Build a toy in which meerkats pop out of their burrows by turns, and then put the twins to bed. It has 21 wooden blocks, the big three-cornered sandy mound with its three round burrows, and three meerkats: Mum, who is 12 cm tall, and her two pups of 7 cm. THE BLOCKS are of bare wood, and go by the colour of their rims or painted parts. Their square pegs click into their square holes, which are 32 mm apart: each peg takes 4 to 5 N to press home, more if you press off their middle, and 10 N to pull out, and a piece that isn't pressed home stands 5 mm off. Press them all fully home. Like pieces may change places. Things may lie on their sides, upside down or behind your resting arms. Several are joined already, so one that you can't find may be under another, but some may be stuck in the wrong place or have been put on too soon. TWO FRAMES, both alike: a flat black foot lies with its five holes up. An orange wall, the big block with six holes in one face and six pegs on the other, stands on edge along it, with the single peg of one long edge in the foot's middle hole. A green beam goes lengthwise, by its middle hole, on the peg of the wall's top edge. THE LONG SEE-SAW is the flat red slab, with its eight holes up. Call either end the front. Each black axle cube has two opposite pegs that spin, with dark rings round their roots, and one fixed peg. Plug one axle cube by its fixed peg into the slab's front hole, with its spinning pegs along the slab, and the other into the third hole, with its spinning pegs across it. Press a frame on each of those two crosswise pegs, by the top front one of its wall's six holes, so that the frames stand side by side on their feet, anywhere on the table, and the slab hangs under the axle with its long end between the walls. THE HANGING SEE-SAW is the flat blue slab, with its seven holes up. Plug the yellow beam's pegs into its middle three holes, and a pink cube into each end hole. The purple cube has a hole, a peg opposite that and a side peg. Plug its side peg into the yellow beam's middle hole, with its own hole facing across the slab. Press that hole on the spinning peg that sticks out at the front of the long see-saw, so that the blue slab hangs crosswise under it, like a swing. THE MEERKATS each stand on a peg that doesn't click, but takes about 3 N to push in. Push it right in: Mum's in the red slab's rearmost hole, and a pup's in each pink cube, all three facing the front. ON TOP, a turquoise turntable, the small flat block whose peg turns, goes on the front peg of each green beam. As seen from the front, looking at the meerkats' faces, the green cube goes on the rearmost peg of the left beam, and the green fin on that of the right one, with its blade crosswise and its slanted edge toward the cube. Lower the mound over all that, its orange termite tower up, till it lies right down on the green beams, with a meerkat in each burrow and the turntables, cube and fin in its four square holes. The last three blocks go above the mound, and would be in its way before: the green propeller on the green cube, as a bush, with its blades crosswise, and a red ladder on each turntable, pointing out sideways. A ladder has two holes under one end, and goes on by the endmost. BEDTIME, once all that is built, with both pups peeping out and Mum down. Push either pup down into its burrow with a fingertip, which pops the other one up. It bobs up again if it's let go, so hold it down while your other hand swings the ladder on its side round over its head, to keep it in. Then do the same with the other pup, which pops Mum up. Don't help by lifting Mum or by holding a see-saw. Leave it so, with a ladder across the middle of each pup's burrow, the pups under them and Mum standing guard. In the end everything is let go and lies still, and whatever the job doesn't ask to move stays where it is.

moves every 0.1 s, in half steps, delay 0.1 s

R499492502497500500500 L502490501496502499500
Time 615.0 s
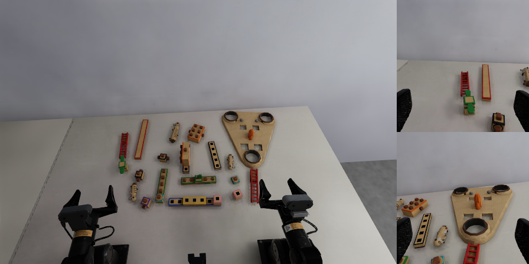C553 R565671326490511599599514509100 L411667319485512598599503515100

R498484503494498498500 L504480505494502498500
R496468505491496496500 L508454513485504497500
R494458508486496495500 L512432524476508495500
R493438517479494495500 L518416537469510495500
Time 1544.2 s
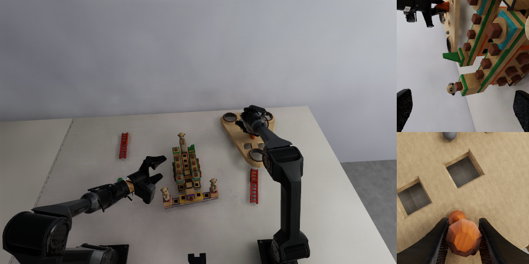C553 R565707408526589537588494452028 L463682348568536564474593475099

R493468473484454501490
R490468473486452502490
R488466476490452503490
R485464477492450504490
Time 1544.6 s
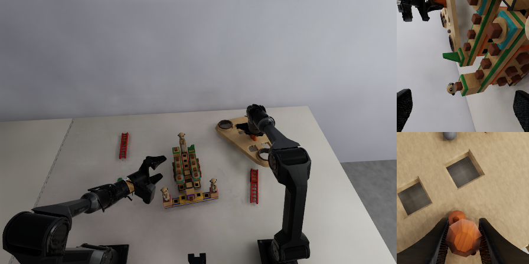C553 R564702402515594531598491480028 L463682348568536564474593475099

R485462477494450505490
R482462477496450505490
R481462479498450506490
R478460479501450508490
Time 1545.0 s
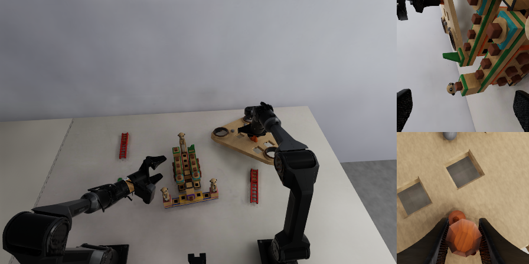C553 R562698396504596527600494507028 L463682348568536564474593475099

R478460479503450510490
R475458480506450509490
R475458480509450509490
R474460484509450509490
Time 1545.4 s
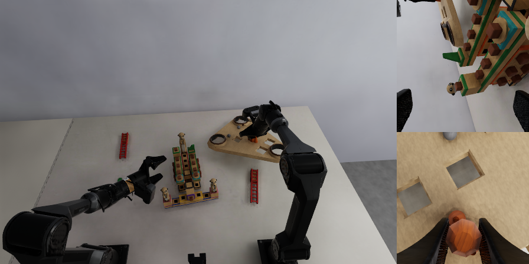C553 R560694391492596526594499535028 L463682348568536564474593475099

R477464488510450510490
R480474500512452511490
R485484511512452511490
R491498526513452512490
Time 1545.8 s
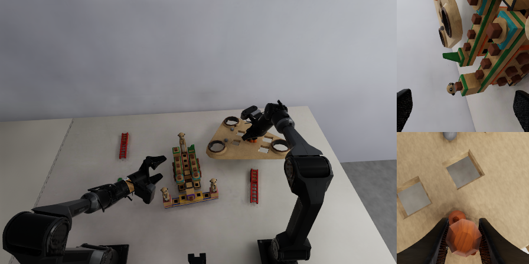C553 R557691389480595524581502559028 L463682348568536564474593475099

R496510539515452513490
R506528553517454514490
R513542564518454516490
R510530551515468511490
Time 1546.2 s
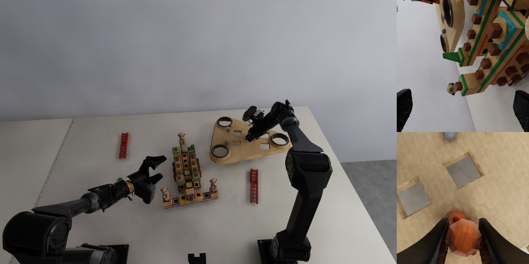C553 R558693393468592522565504576028 L463682348568536564474593475099

R512532545515474511490
R511530543516478512490
R510532544517476510490
R508522533514484508490
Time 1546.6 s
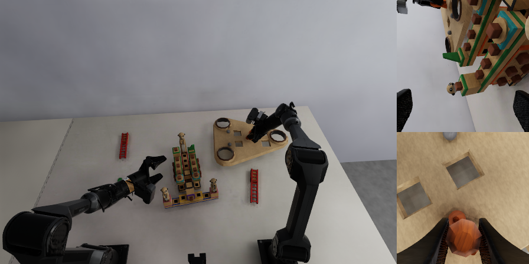C553 R561703400459588522549502587028 L463682348568536564474593475099

R502518524511492505490
R498514520509496504490
R497514518506498505490
R497516518506500505490
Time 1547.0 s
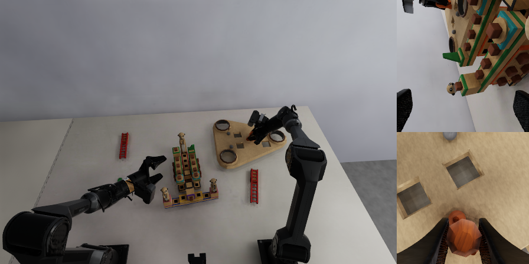C553 R563707402455587521544501590028 L463682348568536564474593475099

R498508516506502502490
R500506517506502502490
R498508516506502502490
R499508514506502502490
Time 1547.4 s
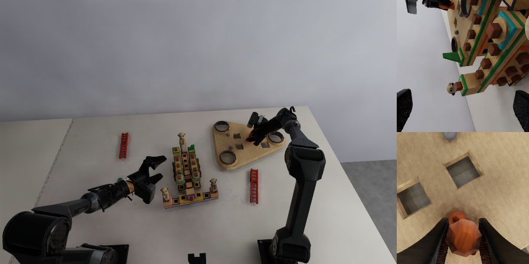C553 R562710402455587520543501590028 L463682348568536564474593475099

R499508514506502502490
R498510513506502502490
R498506513505504504490
R498502513505504504490
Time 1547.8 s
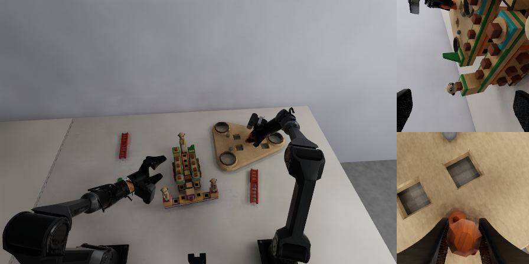C553 R562712402455587521543501590028 L463682348568536564474593475099

R499498514505502504490
R499496514506502502490
R499496514506502502490
R499494514506502502490
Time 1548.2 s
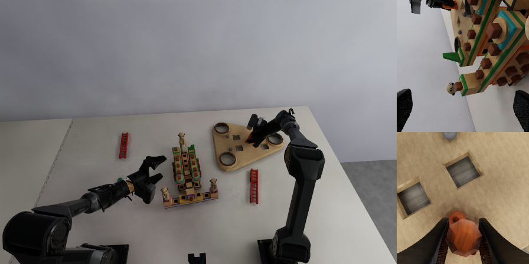C553 R562713402455587521543501590028 L463682348568536564474593475099

R499494514506502502490
R499494514506502502490
R499494514506502502490
R499494514506502502490
R499494512505502504490
R499496509
R500496507
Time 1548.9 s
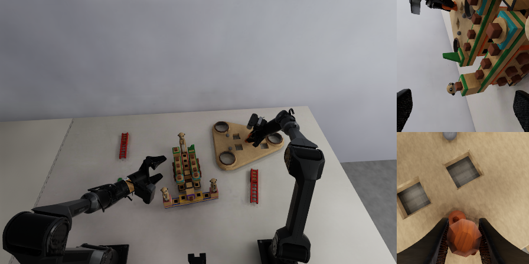C553 R562713403454586522543500590028 L463682348568536564474593475099

R501498506
R501496506
R499496504
R499496504
R499496504
R499496504
R500496503
R499496504
R500496503
R500496503
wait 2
R500504503
R500510503
R502508501
R500506500
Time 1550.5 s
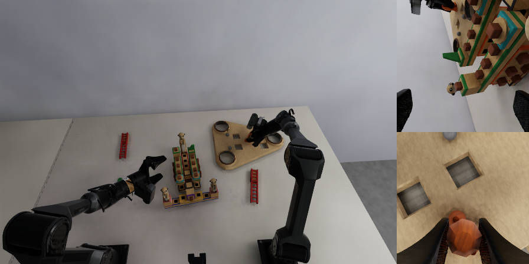C553 R562713404454586523544499590028 L463682348568536564474593475099

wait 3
R500504497
R500504497
hold
hold
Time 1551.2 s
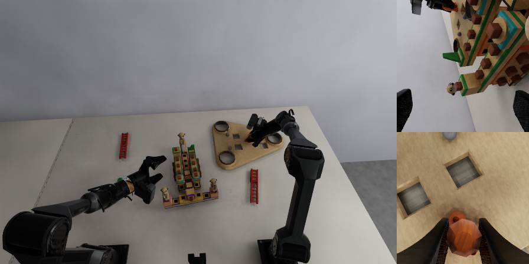C553 R562714404454585524544499590028 L463682348568536564474593475099

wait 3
R500500500500500500520
R500500500500500500520
R500500500500500500516
hold
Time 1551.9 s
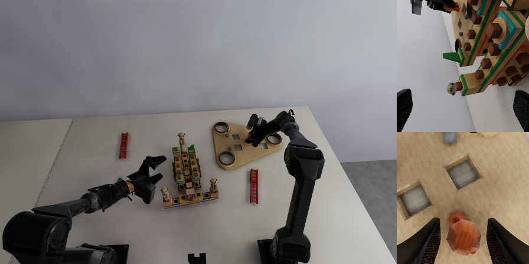C553 R562714404453585524544499590044 L463682348568536564474593475099

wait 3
R507492497
R512482494
R520468490
R524456488
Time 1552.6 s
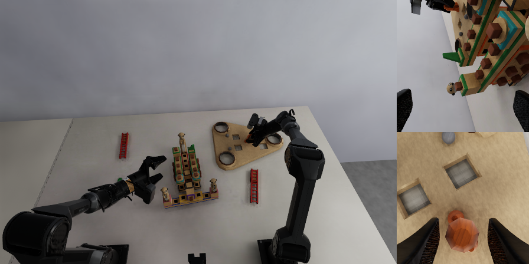C553 R563713404454585525545498590046 L463682348568536564474593475099

R523450485495504496500
R522446486492510497500
R513450495486524495500
R506454505483534493500
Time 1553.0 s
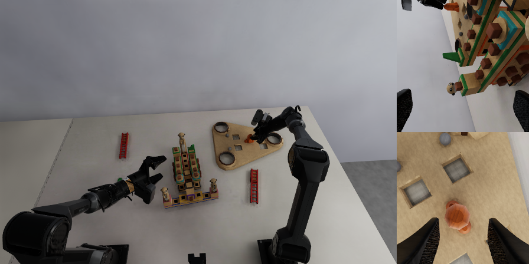C553 R567705404456586526548498588046 L463682348568536564474593475099

R501462513484542491500
R489464515484544491500
R487464515487546493500
R488462516490548493500
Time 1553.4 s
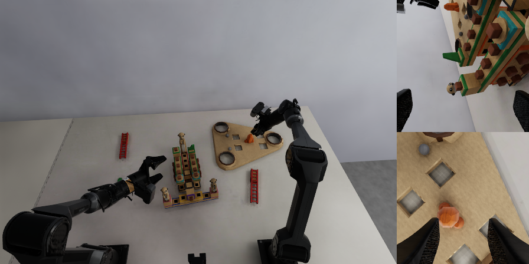C553 R568699406465589528564501577046 L463682348568536564474593475099

R490460517492548494500
R490458517495548494500
R492456519498550496500
R491458516500550497500
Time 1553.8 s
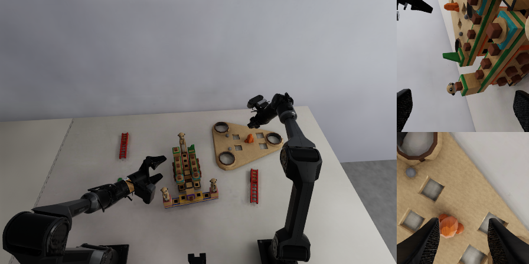C553 R565693410477592533582501557046 L463682348568536564474593475099

R491454516503550500500
R491452516504548501500
R489456512506548502500
R490462507504550501500
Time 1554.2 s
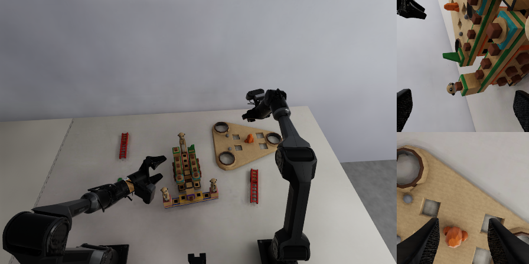C553 R563686414488591540596500529046 L463682348568536564474593475099

R490478500502550501500
R491486496500550503500
R492504487496550502500
R493516483494550501500
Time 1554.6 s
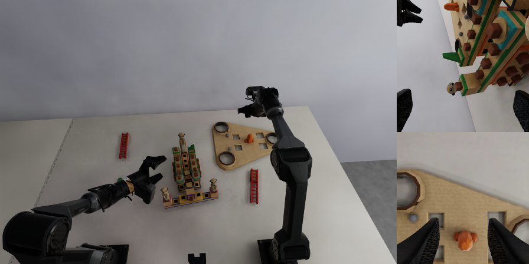C553 R561683415497590543600501505046 L463682348568536564474593475099

R493528475493550500500
R495540469491550499500
R495544467492550497500
R496542468495550496500
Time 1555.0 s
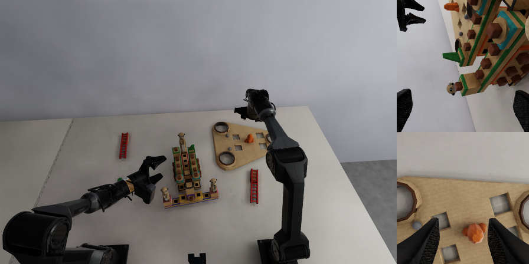C553 R559687412509591539597501474046 L463682348568536564474593475099

R496540468498550496500
R497536470501550496500
R495534472505550494500
R495530472507550493500
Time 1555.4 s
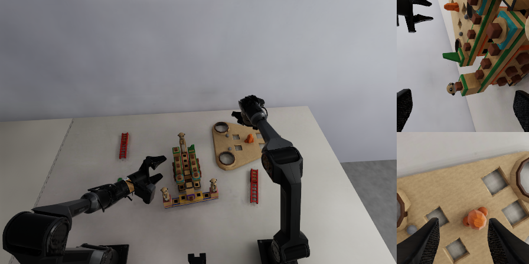C553 R557693407521592534586500449046 L463682348568536564474593475099

R495530472510548490500
R496528475511548491500
R496528478516546492500
R498530479516542492500
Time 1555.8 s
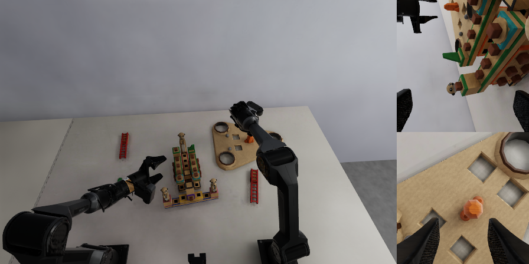C553 R556696403533589532569501427046 L463682348568536564474593475099

R500526483511530491500
R504522495507516493500
R506522502504506495500
R509522504
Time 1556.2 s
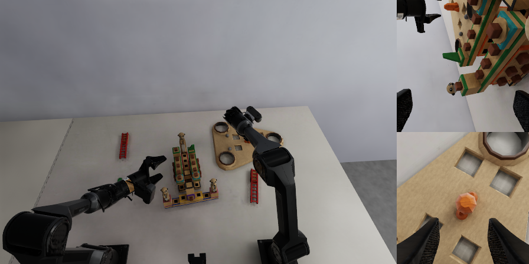C553 R555699401540586532556504417046 L463682348568536564474593475099

R512524504
R512524504
R512524504
R512518501
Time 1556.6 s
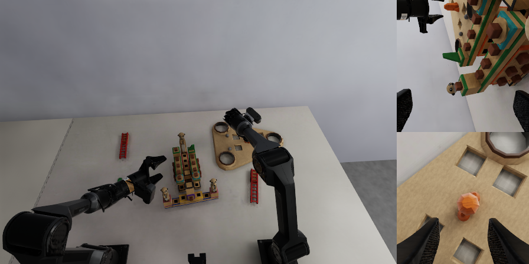C553 R555702401540586532556505418046 L463682348568536564474593475099

R510514500
R510510500
R510508500
R510510500
R508510499
R508510499
R508508499
R508508499
R508508499
R508508499
R508508499
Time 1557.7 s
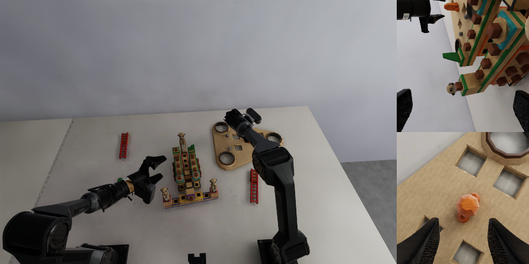C553 R556703402540586532557505418046 L463682348568536564474593475099

R506508499
R506506499
R503504500
hold
